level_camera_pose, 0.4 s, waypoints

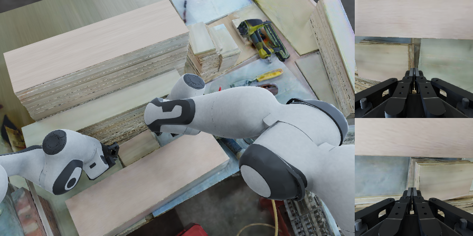R -69 1016 481, -36 93 -6, -76 -34 -55, 1. L -236 1017 377, 26 94 22, -80 34 -50, 1. Camera 1097, 0 88 47, 100 0 0
R483754370464593494424466445001 L441754344526594522420534450001

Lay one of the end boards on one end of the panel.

R481759370465593492424466445000 L442759344527594522421535450000
